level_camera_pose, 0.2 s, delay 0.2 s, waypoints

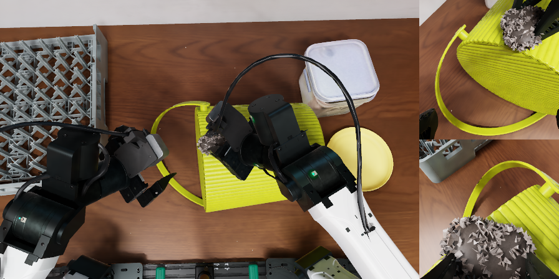R 17 617 199, -61 71 35, 56 7 83, 44. L -101 595 166, 60 63 49, 56 10 -82, 91. Camera 885, 0 95 32, 100 0 0
R504654300439571535556507583044 L475649291560563549556510418091

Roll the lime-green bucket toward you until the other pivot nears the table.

R505651301438568539557505582037
